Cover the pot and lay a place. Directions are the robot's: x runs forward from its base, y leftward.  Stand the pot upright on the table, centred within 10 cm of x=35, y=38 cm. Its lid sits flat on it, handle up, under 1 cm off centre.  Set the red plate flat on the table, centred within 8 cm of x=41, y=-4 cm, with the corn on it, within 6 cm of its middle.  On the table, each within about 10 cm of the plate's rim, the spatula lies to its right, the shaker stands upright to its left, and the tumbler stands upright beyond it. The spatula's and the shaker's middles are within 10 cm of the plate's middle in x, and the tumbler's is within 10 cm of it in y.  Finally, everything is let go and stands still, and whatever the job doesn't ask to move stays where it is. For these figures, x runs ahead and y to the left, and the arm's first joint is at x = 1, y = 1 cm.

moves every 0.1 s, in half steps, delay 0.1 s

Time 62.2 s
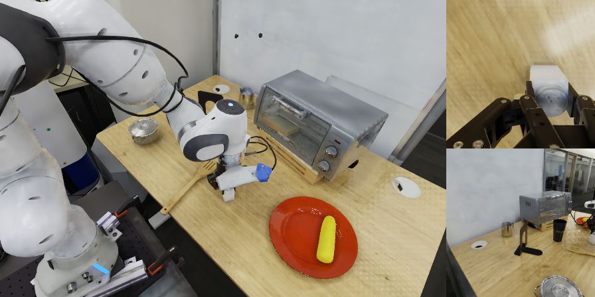C545 R501676369500600499404500472036e424530334

R495500499
R495500499
R495500499
R496500500
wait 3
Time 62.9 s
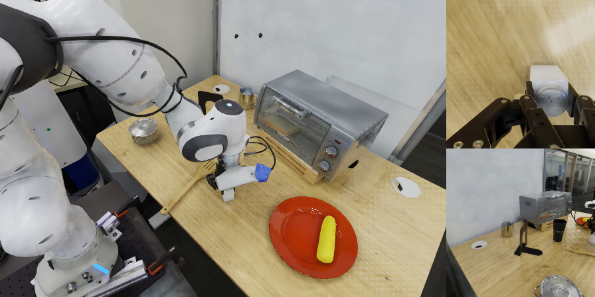C545 R501676369500600500404500472036e422530334

R492474507
R485448513
R449434548
R416426578
R387440604
R371456613
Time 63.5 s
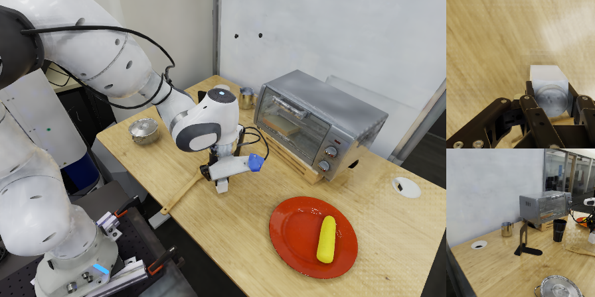C545 R491669379499600501404500471036e416528332

R368472612
R371484609
R381494605
R387500604
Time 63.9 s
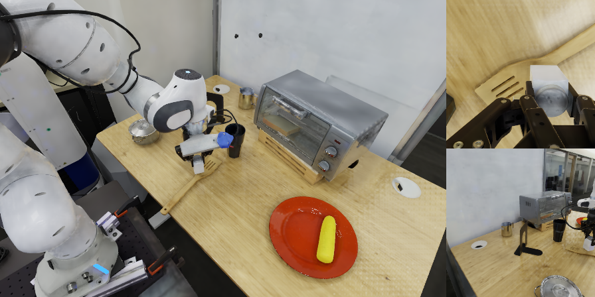C545 R470667397500600500405500469036e408527332

R408506592500506500490
R425510582502506499490
R448518567502506499490
R465526559502506499490
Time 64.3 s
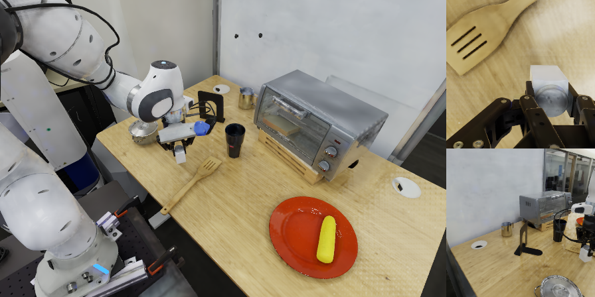C545 R455668408500600499405499469036e406527334

R481532548502506499490
R492536539
R502532531
R509528527
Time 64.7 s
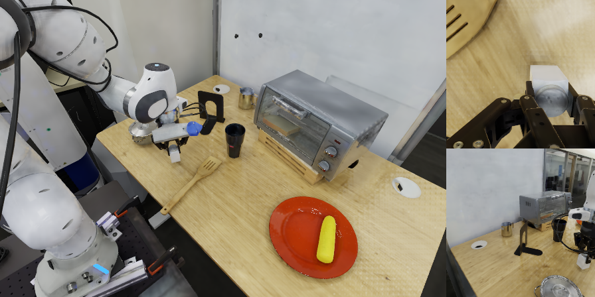C545 R451673411499600499404499471036e408528337

R510522526
R512518525
R512512525
R514506524
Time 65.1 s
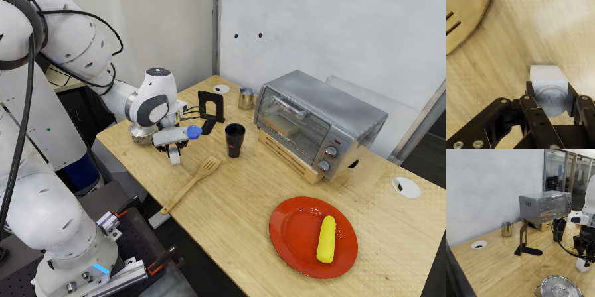C545 R450675411498600500404498471036e410528340

R514504524
R514504524
R513504523
R513504523
R510504522
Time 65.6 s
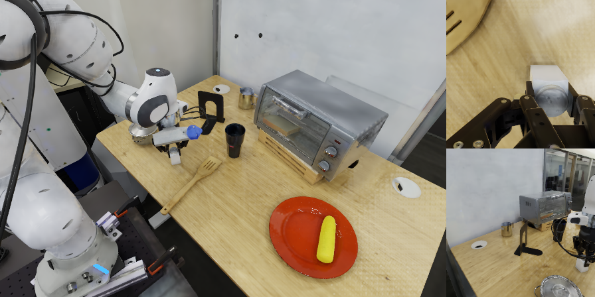C545 R451676412500600500404500471036e410529340

R509502516
R507502512
R506502506
R504502502
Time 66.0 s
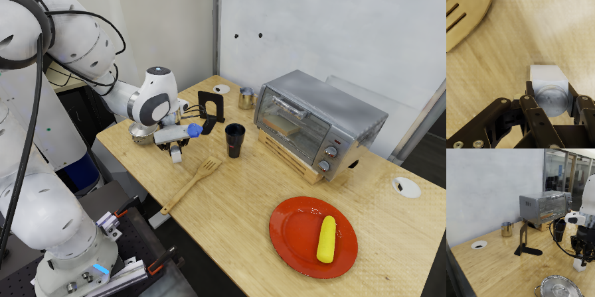C545 R452676415500600500404500472036e411529341

hold
hold
R501502497
R501502497
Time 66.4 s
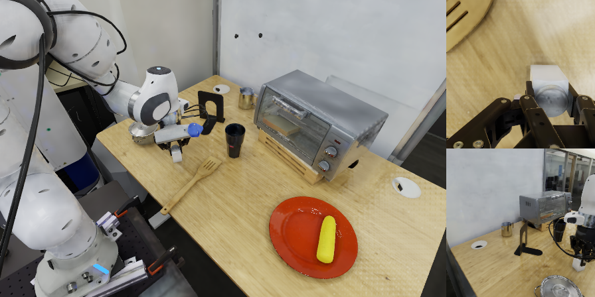C545 R452676415500600500404500472036e412529342

R501500497498500501522
R501498497498500501522
R501498497498500501522
R501496497500500500516
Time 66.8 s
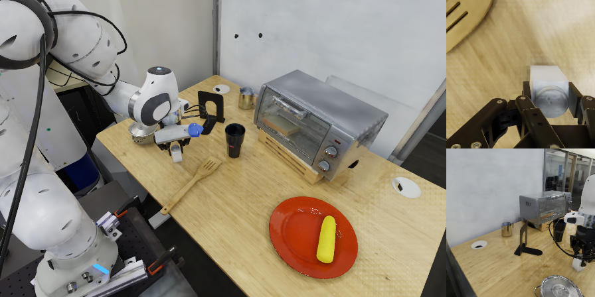C545 R452676414500600500404500472052e412529342

R500462500500500500506
R500428500
R513396474500516500500
R524374445500532500500
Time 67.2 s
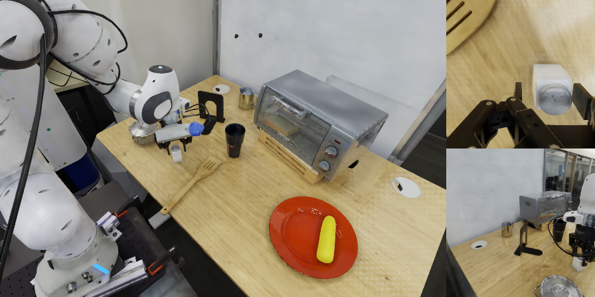C545 R454672415500600499404500473058e410528339

R535398416500558500494
R538432398501578502494
R533472389501592502493
R529498389502598503500
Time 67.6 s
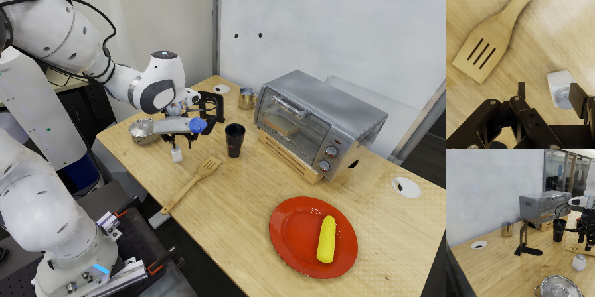C545 R463661405502600499400502507052e404526331

R528524392502598503500
R531542397504596502500
R521554424505568501500
R511564447505540501500
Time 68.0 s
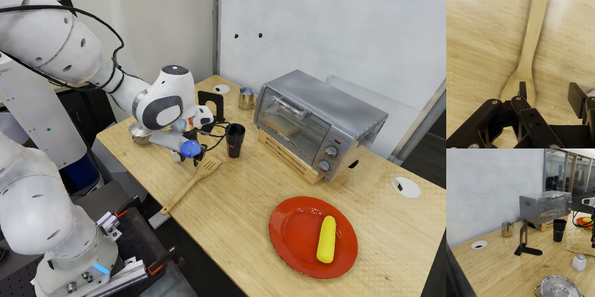C545 R470667389500600498414501552050e404526329

R498548476505518501500
R493528492503508501500
R493510500503506501500
R496498500
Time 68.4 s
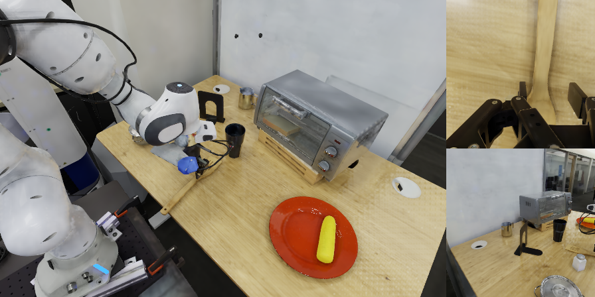C545 R470674386499600498418500558050e408527331

R496494500
R496494500
R496494500
R495494499
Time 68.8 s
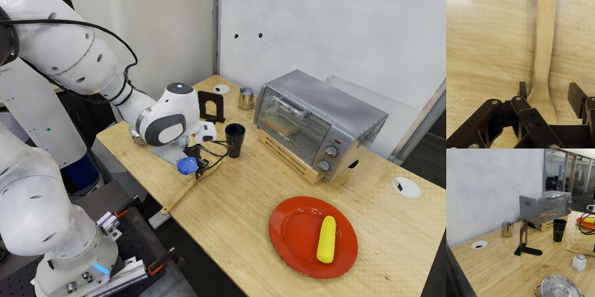C545 R470673386500600498419501558050e408527332

R493494500
R493494500
R493496500
R495496499
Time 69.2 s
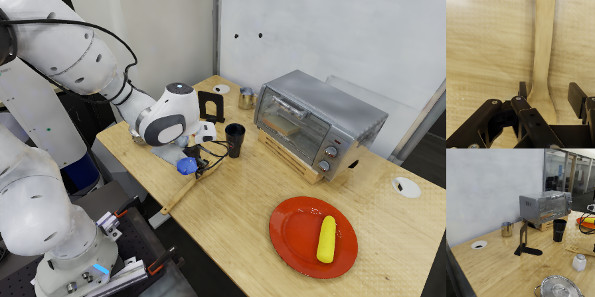C545 R470673386499600499419500559050e407527331

R496498498
hold
hold
hold
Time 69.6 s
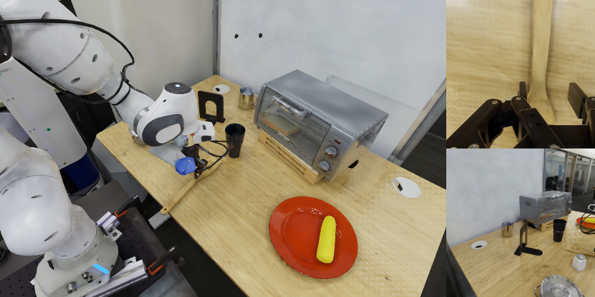C545 R469673386500600499419500559050e407526331

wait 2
R503518498
R503536498500502500500
R505550497
R505558497498504501500
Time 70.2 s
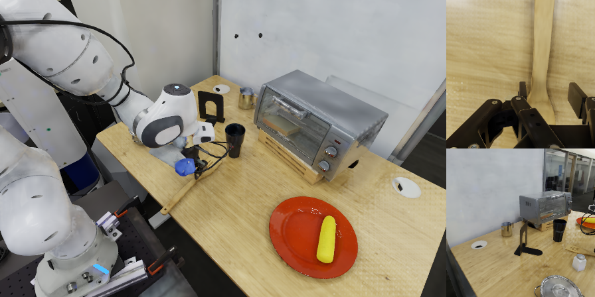C545 R469675386500600500420500559050e408527331

R508556498
R509550499
R509542499
R511534499
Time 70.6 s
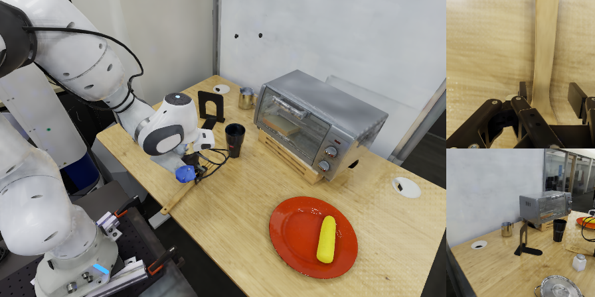C545 R469681385500600501420499560050e413528335

R512524500
R512518500
R510514501
R511512503
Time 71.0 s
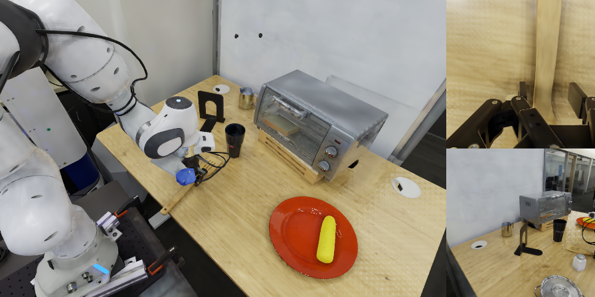C545 R469682385500600501420499560050e415528336

R511512503497502499460
R511512503497502499460
R510510501498502501460
R508508502498502501464
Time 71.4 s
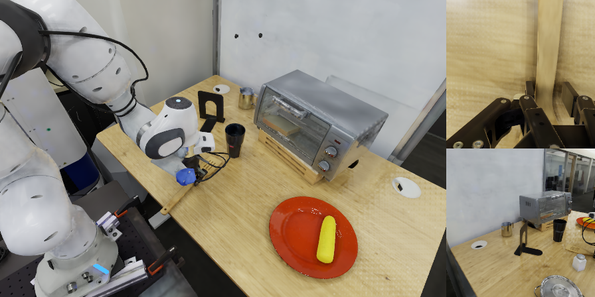C545 R469683385500600500420500560031e415529336

R506504503500500500474
R501504502500500500479
R498504501500500500479
R497504502501500502479
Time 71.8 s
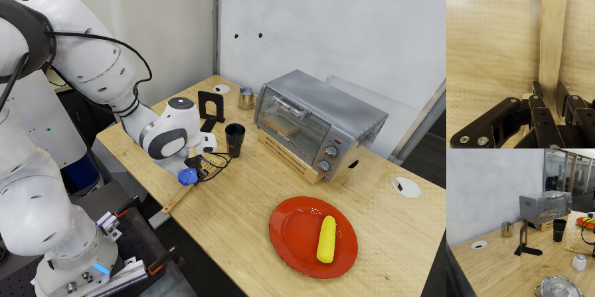C545 R471683385500600500421500561020e416529336

R496504500
R496504500
R496504500
R496504500
R496504500
R496504500
R496504500
R496504500
R496504500
R496504500
R496504500
R496504500
R500476493
R505448485501502502490
R530428444501520502490
R551410404501536502490
R568412369501554502490
R572422353501566502490
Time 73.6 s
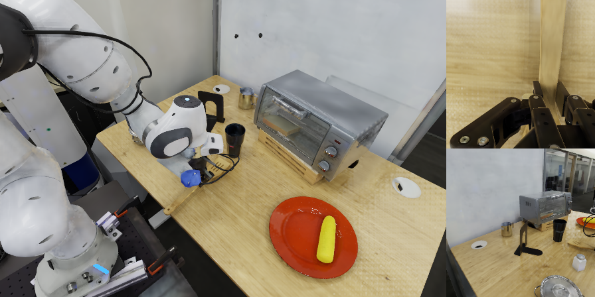C545 R478677378501600499428501569020e413528333

R569438350501576502490
R566450354501580502490
R568458357502584503490
R571460358502588503490
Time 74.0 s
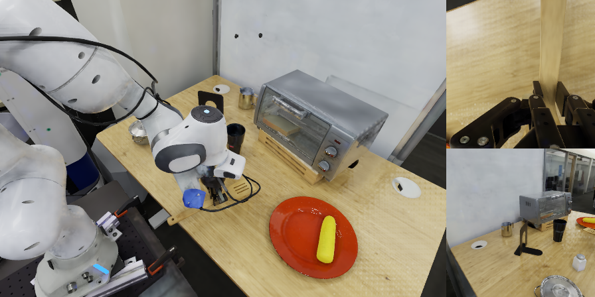C545 R493670351501600500466501594020e410526325

R574462359502588503490
R577466361500588504490
R580478362500586504490
R581488364501584506490
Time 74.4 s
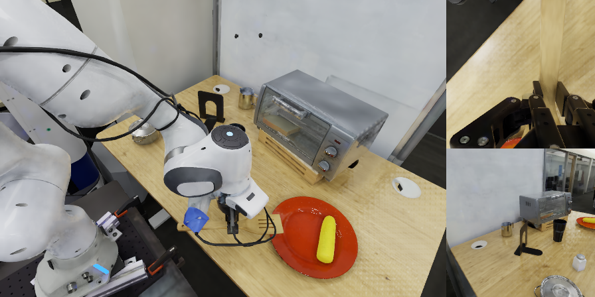C545 R505666331502600500507500600020e412527322

R580510371501576506490
R577528377502568508490
R563550409504554507490
R551564436504544507490
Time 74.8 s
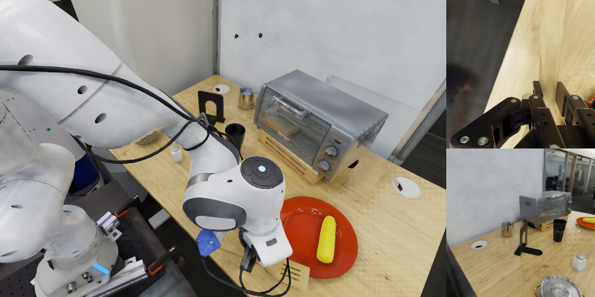C545 R518668306502600498548501588020e424530321

R536566470505528504490
R529560490505516501490
R520548502504508500490
R514534508504506500490
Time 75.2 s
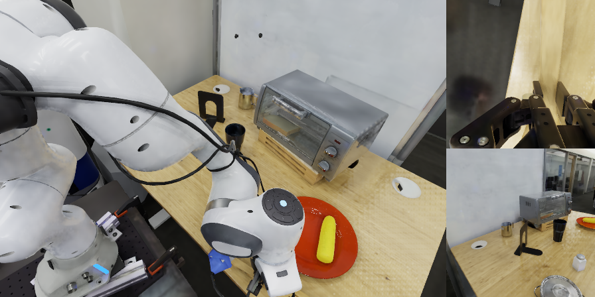C545 R521679301499600498557502582020e436534320

R510522510505502497490
R510514513505502497490
R508508514505500497490
R506504515505500497490
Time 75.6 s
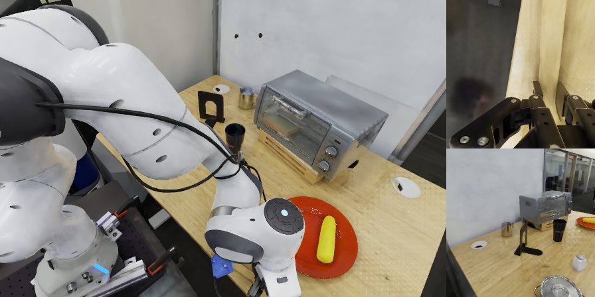C545 R522683300499600498559503581020e441537320

R504502516505500497490
R504502516505500497490
R504502516506498499490
R503502517
R503502517
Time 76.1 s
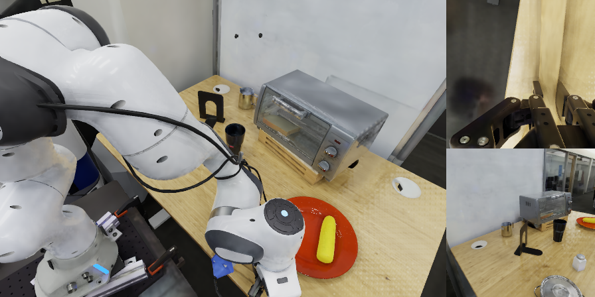C545 R522683300499600498559502581020e441537321

R502502515
R500502512
R498502508
R499502505
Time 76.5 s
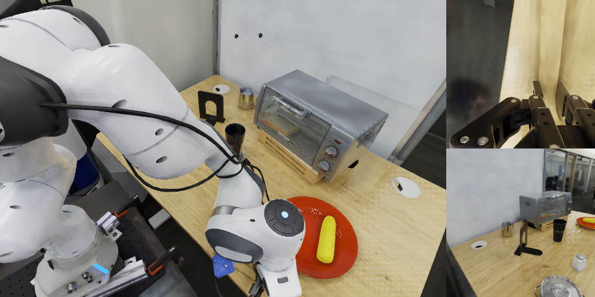C545 R523683301500600500558500581020e441537321

R498502504
R498502504
R498500504500500500519
R498500504500500500519
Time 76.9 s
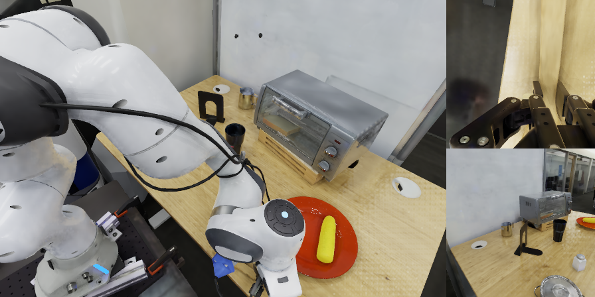C545 R523683302500600500558500581020e441537321

R497500502500500500519
R498496501500500500512
R500462496
R504428495
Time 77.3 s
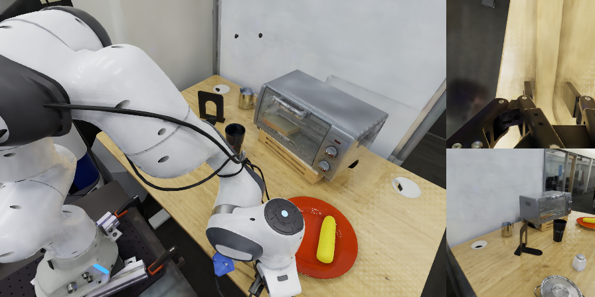C545 R523684303500600501558500582040e441537321

R549400504499500498513
R589378511496498498513
R631392519493496495524
R656420523491494496514
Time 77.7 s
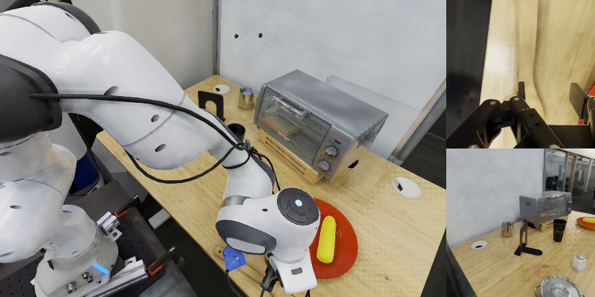C545 R532674304503600501556497582053e440537321

R668458524489494497527
R680490521487494498517
R688510519487494498521
R693516519486494496514
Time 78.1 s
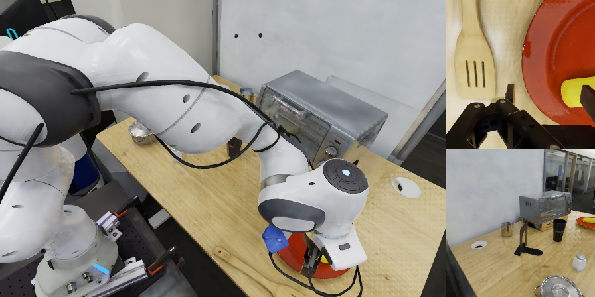C545 R557666310509600500552496585078e448542324

R694518516487496498506
R694516516487496498500
R662518509488498500500
R631520503489502501500
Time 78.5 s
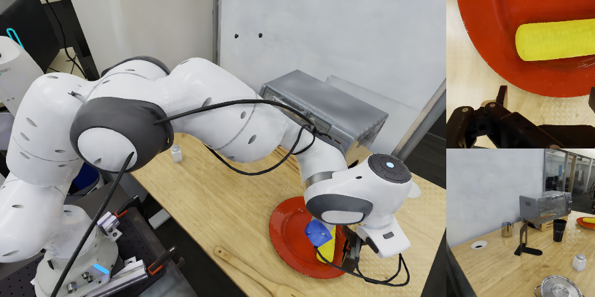C545 R586671316513599497548496588088e466560326

R585510495492504502500
R550498487492504502500
R527484482495504503500
R512474481495504503500
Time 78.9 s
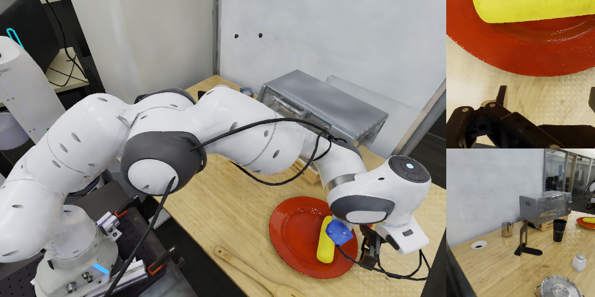C545 R596676317513599496547497588088e473572327

R506470483495504503500
R501472486495504503500
R499478487495504503500
R497486490495502503500
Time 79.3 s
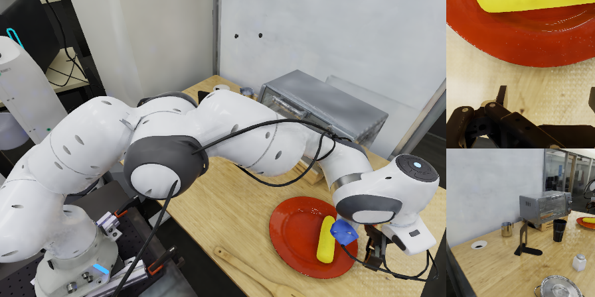C545 R597673316513599495548498588088e474573326

R494494494
R496498498
R497500499
hold
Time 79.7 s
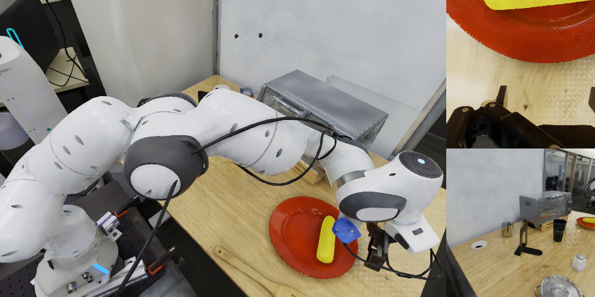C545 R597672315512599493549500587088e474573326

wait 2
R503526501498500497500
R506552499496500493500
R509572499496500493500
R512584500495500491500
R503566505498498492500
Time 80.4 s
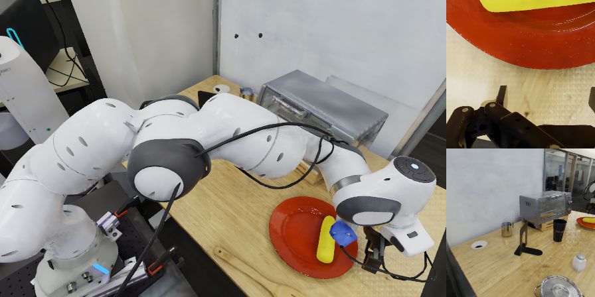C545 R597679315512599492549501587088e475575327

R496546509498498492500
R481520515499500494500
R468504521
R443496533501500497500
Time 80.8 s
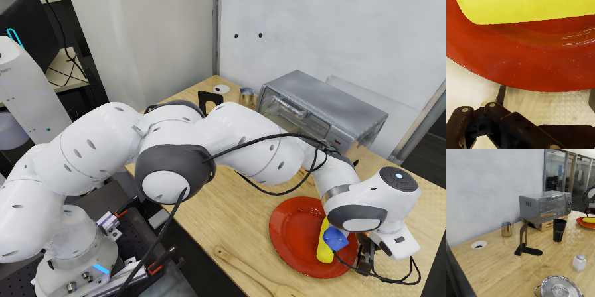C545 R596686317513599492549501587088e475577328

R422490540
R393488550501500502500
R371488560
R355486565504500502500
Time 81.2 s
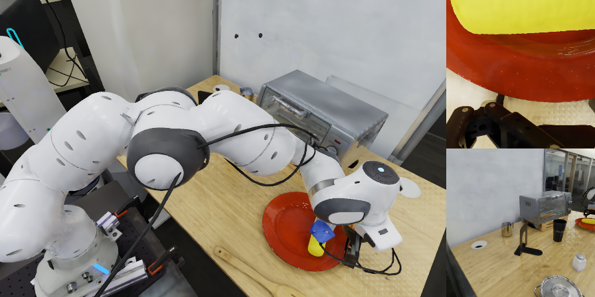C545 R586687324512599492548501588088e471569331

R344486566505500504500
R339486565505502504500
R338486563505502504500
R341486564505502504500
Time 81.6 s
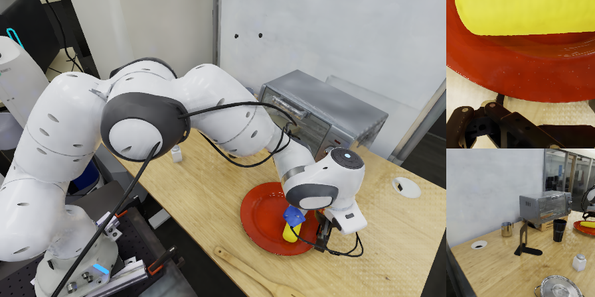C545 R568687335508600494548501588088e463558335

R342486563505500504500
R344486562505500504500
R347486562506500503500
R349484563505502501500
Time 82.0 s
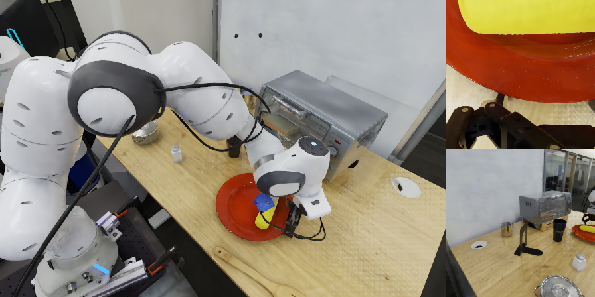C545 R550687344503600496548502588088e455550338

R348486564505502501500
R357486561507502500500
R367484558507500500500
R384484548506500499500
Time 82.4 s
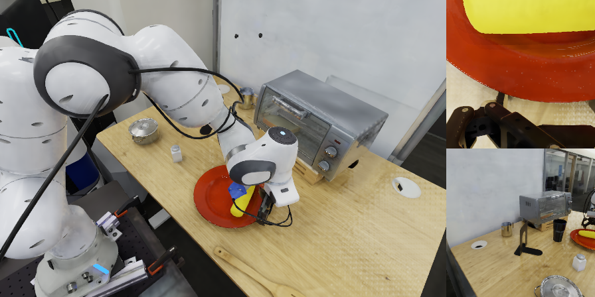C545 R528687356499600498548503588088e445542340

R401484541505502497500
R421486531504502495500
R438486524504502495500
R459488512504502495500
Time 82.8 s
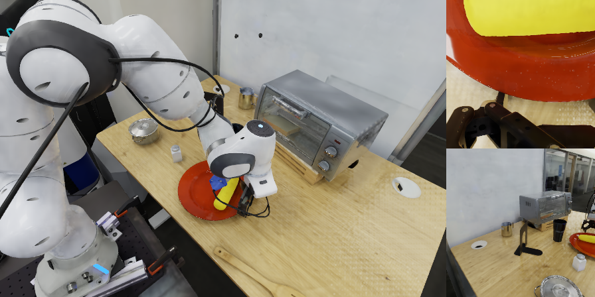C545 R517686362497600498548503588088e439538340

R473488506504502495500
R485490502503500494500
R489490501503500494500
R489492501503500494500
